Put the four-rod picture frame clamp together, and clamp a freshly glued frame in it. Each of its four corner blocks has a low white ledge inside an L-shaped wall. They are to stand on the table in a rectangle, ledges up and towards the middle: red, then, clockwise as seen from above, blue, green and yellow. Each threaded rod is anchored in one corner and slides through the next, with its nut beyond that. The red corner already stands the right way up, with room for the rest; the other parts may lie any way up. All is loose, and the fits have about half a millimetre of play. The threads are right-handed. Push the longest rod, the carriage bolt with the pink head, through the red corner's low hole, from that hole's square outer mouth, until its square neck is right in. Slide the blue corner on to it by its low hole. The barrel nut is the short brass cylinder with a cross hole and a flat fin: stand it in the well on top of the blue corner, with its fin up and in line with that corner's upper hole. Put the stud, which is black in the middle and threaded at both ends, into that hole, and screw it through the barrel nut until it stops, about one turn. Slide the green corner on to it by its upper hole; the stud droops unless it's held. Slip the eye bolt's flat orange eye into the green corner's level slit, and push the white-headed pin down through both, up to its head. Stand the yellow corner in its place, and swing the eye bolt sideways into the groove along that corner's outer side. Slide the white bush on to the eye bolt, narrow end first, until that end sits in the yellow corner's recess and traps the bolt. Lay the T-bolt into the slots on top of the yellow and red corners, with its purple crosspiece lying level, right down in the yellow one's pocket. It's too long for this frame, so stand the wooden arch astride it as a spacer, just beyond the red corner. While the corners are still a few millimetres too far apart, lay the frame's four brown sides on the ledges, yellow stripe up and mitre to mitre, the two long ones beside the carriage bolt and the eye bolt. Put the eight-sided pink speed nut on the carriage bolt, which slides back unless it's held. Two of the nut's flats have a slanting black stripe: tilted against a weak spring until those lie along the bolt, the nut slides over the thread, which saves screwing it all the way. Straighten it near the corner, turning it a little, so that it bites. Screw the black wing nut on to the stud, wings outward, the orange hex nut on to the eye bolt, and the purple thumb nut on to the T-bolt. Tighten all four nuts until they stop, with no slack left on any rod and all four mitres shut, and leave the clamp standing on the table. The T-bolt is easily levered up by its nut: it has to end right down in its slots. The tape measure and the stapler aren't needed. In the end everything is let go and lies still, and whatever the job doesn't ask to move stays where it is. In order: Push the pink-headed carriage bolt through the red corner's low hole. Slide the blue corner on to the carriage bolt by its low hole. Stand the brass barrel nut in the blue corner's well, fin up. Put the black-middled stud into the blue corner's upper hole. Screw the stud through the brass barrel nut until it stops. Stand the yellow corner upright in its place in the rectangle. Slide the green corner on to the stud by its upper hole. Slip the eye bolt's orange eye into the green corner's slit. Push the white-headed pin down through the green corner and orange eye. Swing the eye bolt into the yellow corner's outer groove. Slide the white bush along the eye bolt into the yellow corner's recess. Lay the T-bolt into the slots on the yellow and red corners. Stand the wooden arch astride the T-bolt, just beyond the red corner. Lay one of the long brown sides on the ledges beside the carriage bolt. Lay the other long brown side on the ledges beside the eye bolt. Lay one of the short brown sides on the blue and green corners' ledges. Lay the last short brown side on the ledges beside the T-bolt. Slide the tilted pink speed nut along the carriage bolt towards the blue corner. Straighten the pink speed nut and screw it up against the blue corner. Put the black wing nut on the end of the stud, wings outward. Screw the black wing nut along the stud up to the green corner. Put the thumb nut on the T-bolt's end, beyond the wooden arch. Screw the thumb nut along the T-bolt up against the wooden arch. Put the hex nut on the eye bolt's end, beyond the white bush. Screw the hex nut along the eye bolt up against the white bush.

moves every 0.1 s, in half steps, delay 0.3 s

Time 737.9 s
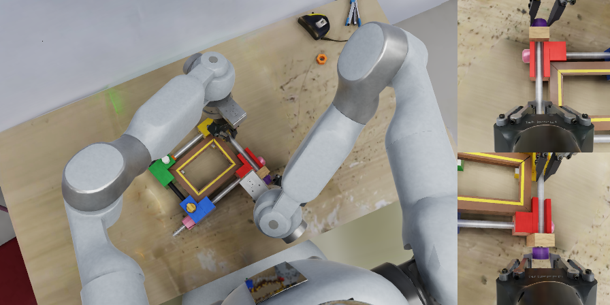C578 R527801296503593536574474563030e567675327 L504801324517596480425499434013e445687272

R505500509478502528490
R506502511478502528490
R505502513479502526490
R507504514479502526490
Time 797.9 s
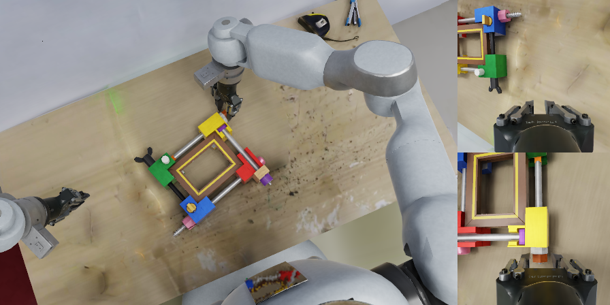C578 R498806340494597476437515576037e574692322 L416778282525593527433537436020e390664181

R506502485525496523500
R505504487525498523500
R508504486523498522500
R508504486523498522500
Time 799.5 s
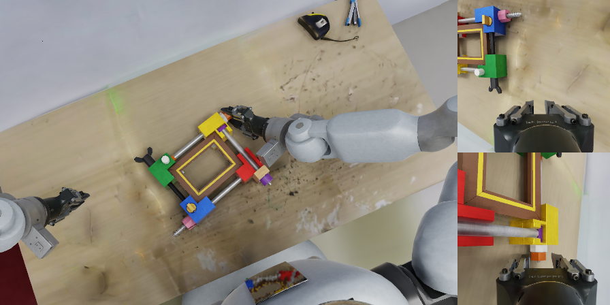C578 R498806342437566541456426551038e618702304 L416778282525593527433537436020e390664181

R503502499500500500487
R502500501500500500493
R503500499500500500493
R503500499500500500493
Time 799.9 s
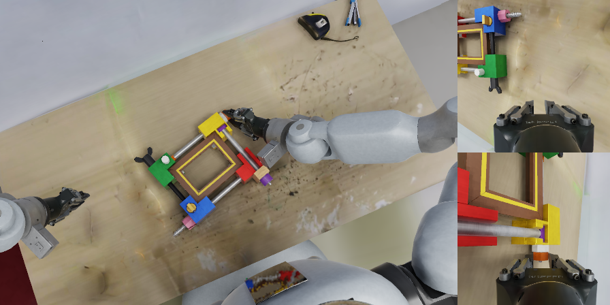C578 R498806342437566541456426551026e619702303 L416778282525593527433537436020e390664181

R501496503494500493490
R498492506489500489490
R496492509483500484504
R497492512476500479500
R498492514474500479490
R499494517477500478490
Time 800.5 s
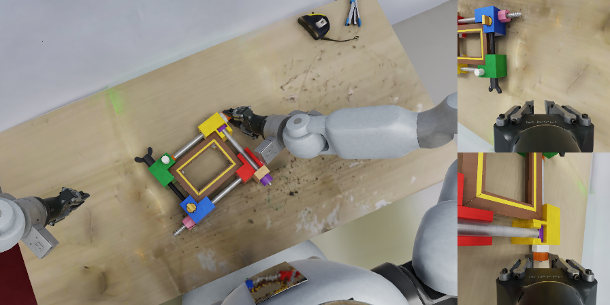C578 R498806342442572537452433556025e617700306 L416778282525593527433537436020e390664181

R501496518477500478504
R501496520477500478500
R502498520477502478490
R504498521477502478490
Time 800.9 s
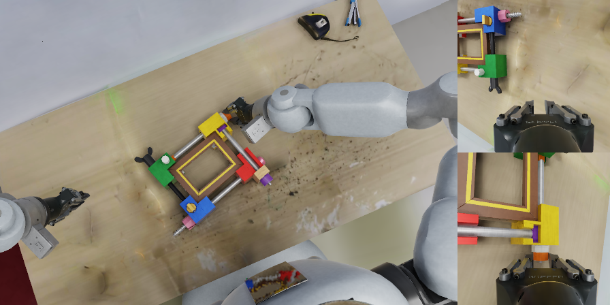C578 R499806341455587519442455568025e610696312 L416778282525593527433537436020e390664181

R504500523478502476504
R505500524476502475500
R507500525478502476490
R507502525478502476490
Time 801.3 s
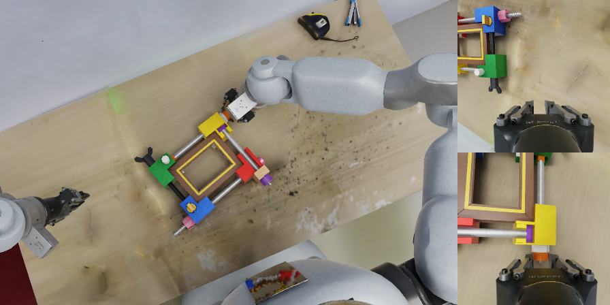C578 R499806341471596500436480574025e598693318 L416778282525593527433537436020e390664181

R506502522478502476504
R507502520478502476500
R506500518485502483490
R504500512495504491490
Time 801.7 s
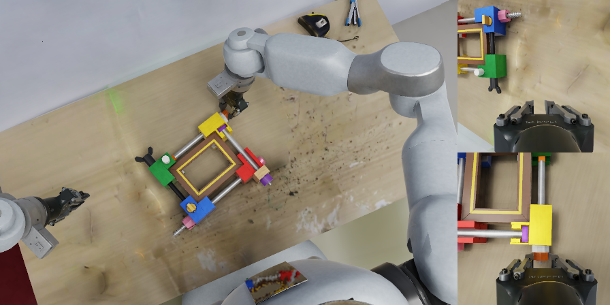C578 R499806341488597480434507575025e582692322 L416778282525593527433537436020e390664181

R503498508499502493504
R500498504498502495500
R499498502498500495490
R502498501499500497514e486490503
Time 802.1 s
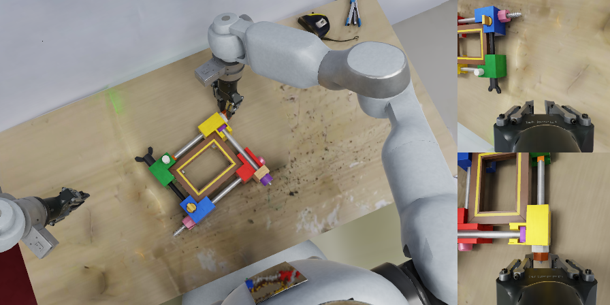C578 R499806340497595470436521574025e569693321 L416778282525593527433537436020e390664181

R502498501500500500513e494488504
R502498501500500500510
hold
hold
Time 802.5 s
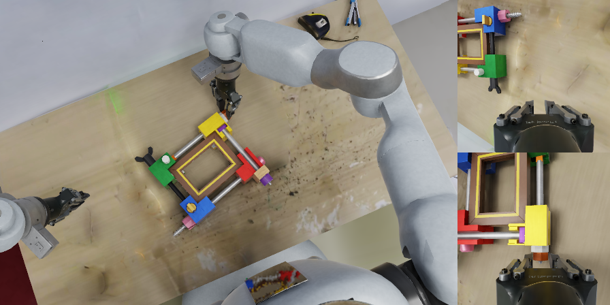C578 R499806341500595468437524574031e566692321 L416778282525593527433537436020e390664181

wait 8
R497498492505498504500
R494496482511498509500
R495498481519500517500
R496498483523498522500
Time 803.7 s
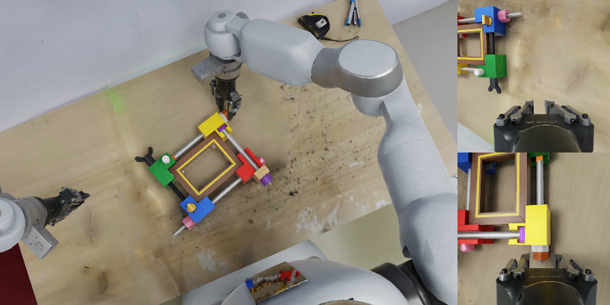C578 R499806340499595469437524574037e568691322 L416778282525593527433537436020e390664181

R502500484523498522500
R502502486523498522500
R501502487525498523500
R503502488525498523500
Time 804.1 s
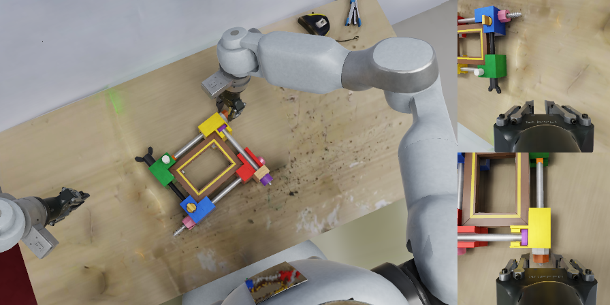C578 R498806340487598485436504576037e582690322 L416778282525593527433537436020e390664181

R503504486523498522500
R504504491523500522500
R506506492524500521500
R506506492524500521500
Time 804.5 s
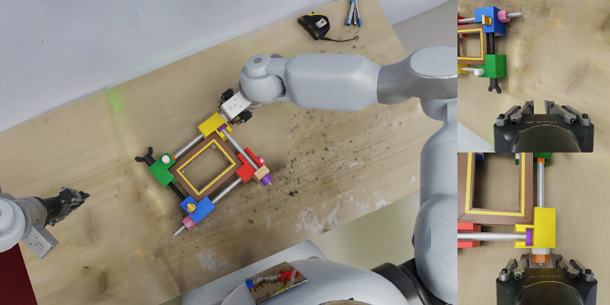C578 R498806340470595504436477574037e598691319 L416778282525593527433537436020e390664181

R506508492523500522500
R509510493523500522500
R507508492524500521500
R505508493524500521500
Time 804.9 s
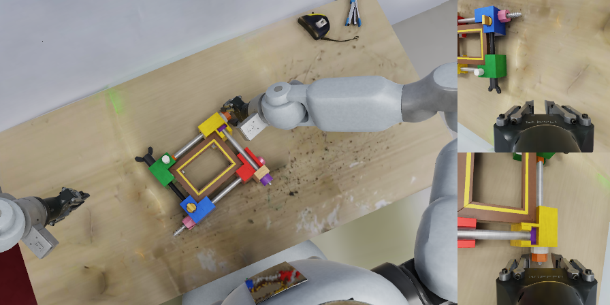C578 R498806341457588520441456568037e608694314 L416778282525593527433537436020e390664181

R503504497517500516500
R504504500513500512500
R500500504508500506500
R504506500
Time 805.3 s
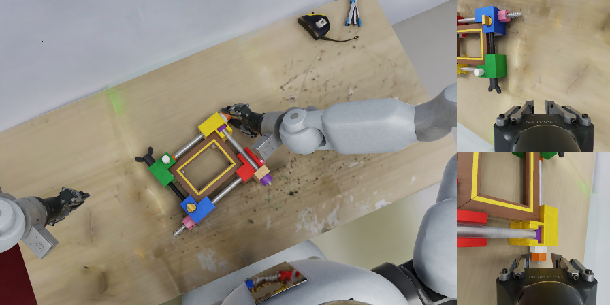C578 R498806341442573536452433556037e616698308 L416778282525593527433537436020e390664181

R501502503500500500481
R501500503500500500481
R503500503500500500487
R501500503500500500493
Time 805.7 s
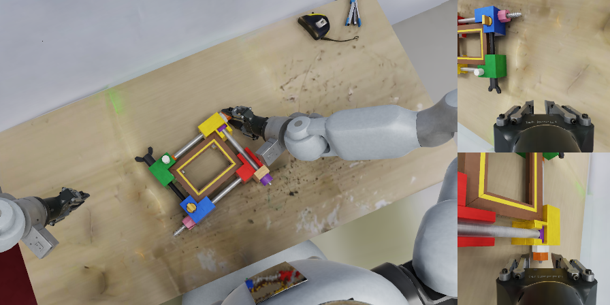C578 R498806342439569539454429553035e617699306 L416778282525593527433537436020e390664181

R501500503500502500493
R501500503500502500493
R498498506496500494490
R496494509489500489490
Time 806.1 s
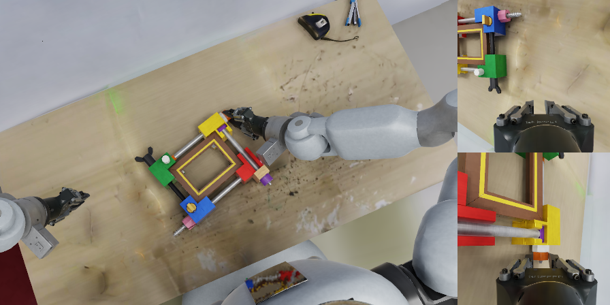C578 R498806342439569539454429553026e617699306 L416778282525593527433537436020e390664181

R497494512483502484490
R498494514478502480490
R498496514477500478490
R499496517477500478490
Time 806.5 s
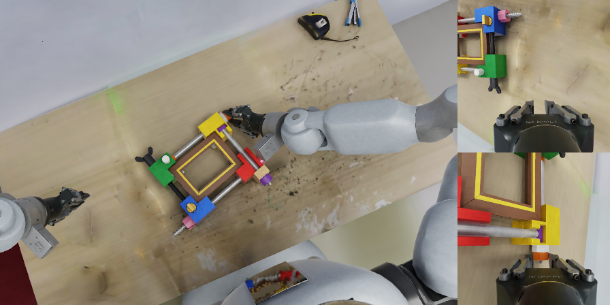C578 R498806341443575534450436558026e616697308 L416778282525593527433537436020e390664181

R501498518477500478490
R502500520477502478490
R502500520477502478490
R504502521477502478490
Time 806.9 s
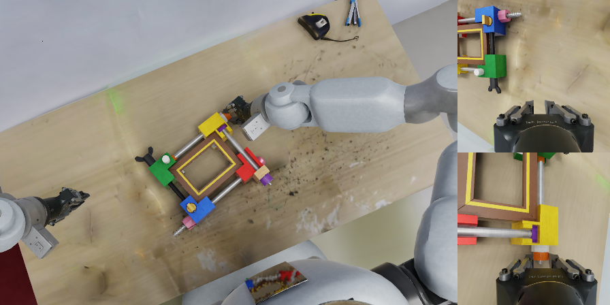C578 R499806341457588517441457568026e608693314 L416778282525593527433537436020e390664181

R505502524477502478504
R505504524478502476500
R507504525479504476490
R509504525479504476490
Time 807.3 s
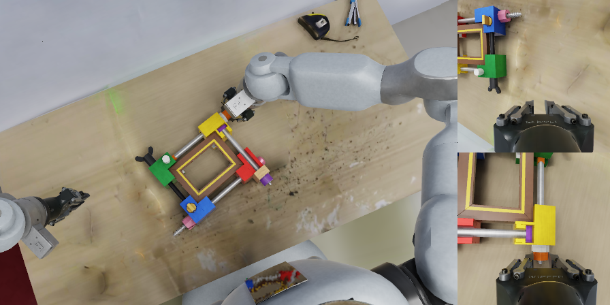C578 R499806341472596498435482574026e597691320 L416778282525593527433537436020e390664181

R508504523478502476490
R507504520478502474490
R507504516488504482490
R506504511496504490504
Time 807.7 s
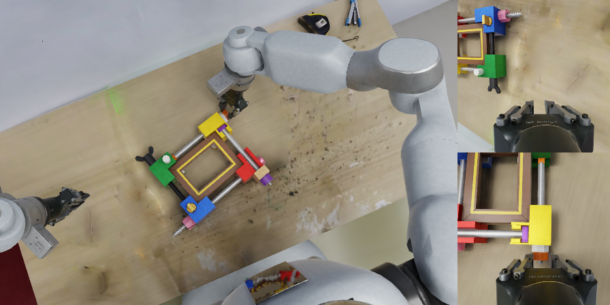C578 R499806341488597479434508574026e581690323 L416778282525593527433537436020e390664181

R504502506498502495500
R503502503498502495490
R502500501496502494490
R502502501497502497514
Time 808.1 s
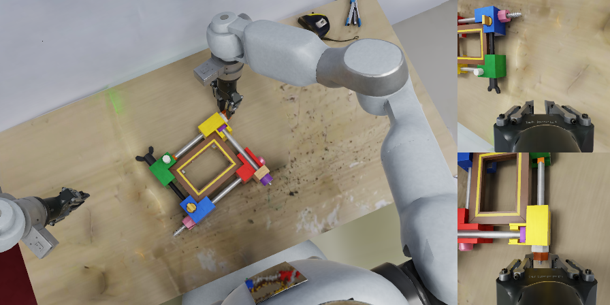C578 R499806340498595469436522573026e568691322 L416778282525593527433537436020e390664181

R502502501501500498513
R502502501501500498510e497492503
hold
R498500504
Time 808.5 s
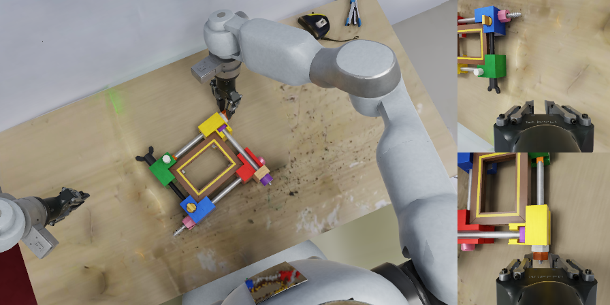C578 R499806340500595468437525573031e565691322 L416778282525593527433537436020e390664181

hold
hold
hold
hold
